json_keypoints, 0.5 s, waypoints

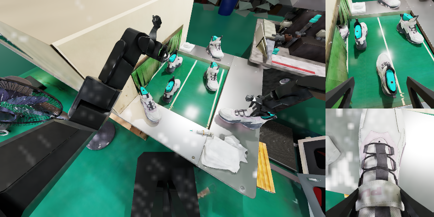R 470 -504 133, -3 11 -99, 94 -32 -6, 51. L 700 37 349, 62 -50 -61, -63 -78 0, 79. Base. Camera 219 25 616, 49 0 -87, 0 -100 0
{"right": {"points": [473.4, -517.2, 252.1, 436.1, -492.6, 135.2, 503.3, -515.5, 130.6]}, "left": {"points": [625.9, 97.4, 421.9, 668.6, -1.3, 349.2, 731.0, 75.6, 348.9]}, "base": [0.0, 0.0, 0.000]}

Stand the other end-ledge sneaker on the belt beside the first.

{"right": {"points": [527.1, -446.5, 268.7, 525.3, -414.6, 151.0, 553.2, -448.0, 149.6]}, "left": {"points": [626.2, 95.9, 421.9, 669.1, -2.5, 348.7, 731.5, 75.1, 348.6]}}
